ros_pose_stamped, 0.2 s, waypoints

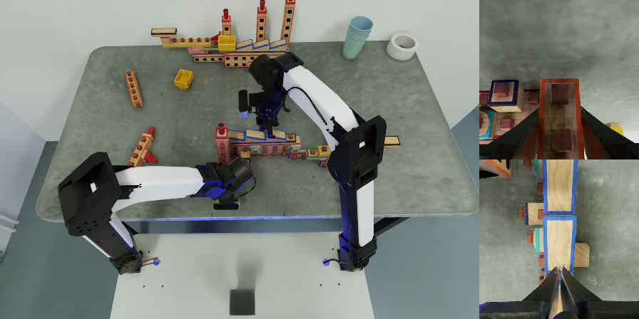R 355 -69 135, -1 17 -99, 100 2 0, 0. L 270 45 57, 69 1 -72, 0 100 2, 32. Camera -125 -9 823, 48 1 -88, -1 -100 -1
right_pose: {position: {x: 0.3553, y: -0.0687, z: 0.1355}, orientation: {x: -0.699, y: -0.711, z: -0.058, w: 0.061}}
right_gripper: {position: 0.0000}
left_pose: {position: {x: 0.2703, y: 0.0453, z: 0.0568}, orientation: {x: 0.003, y: 0.927, z: 0.008, w: 0.374}}
left_gripper: {position: 0.0315}

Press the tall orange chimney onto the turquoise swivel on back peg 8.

right_pose: {position: {x: 0.3554, y: -0.0686, z: 0.1353}, orientation: {x: -0.699, y: -0.710, z: -0.058, w: 0.061}}
left_pose: {position: {x: 0.2770, y: 0.0454, z: 0.0633}, orientation: {x: -0.003, y: 0.924, z: 0.004, w: 0.383}}
left_gripper: {position: 0.0000}
